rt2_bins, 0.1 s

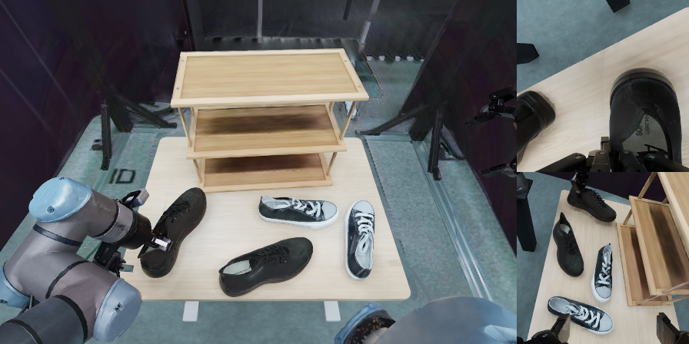R 382 -366 428, 24 49 -84, 96 0 28, 88. L 342 231 111, 14 -31 -94, 43 87 -22, 6. Camera 73 2 761, 61 0 -79, 0 -100 0

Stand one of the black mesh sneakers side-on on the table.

0 128 128 128 128 128 128 0 128 128 128 128 128 128 254
